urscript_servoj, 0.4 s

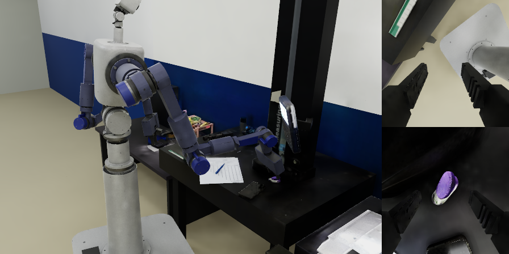R joints -61 93 94 -72 7 70 -8, 666 -257 51, 43 16 -89, 9 -99 -13, 55. L joints 94 99 -50 -122 15 110 3, 208 237 102, 12 -8 -99, -57 -82 0, 38. Base. Camera -282 -1499 845, 36 87 -34, 93 -38 0
servoj([-1.0677, 1.6178, 1.6365, -1.2524, 0.1246, 1.2202, -0.1369]) # right
rq_move(84) # right
servoj([1.6429, 1.7318, -0.8795, -2.1244, 0.2573, 1.9280, 0.0586]) # left
rq_move(138) # left
set_base([0.000, 0.000, 0.0000])

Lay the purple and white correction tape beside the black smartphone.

servoj([-1.0277, 1.6274, 1.6403, -1.1012, 0.1152, 1.1064, -0.1401]) # right
rq_move(106) # right
rq_move(137) # left
set_base([0.000, 0.000, 0.0004])
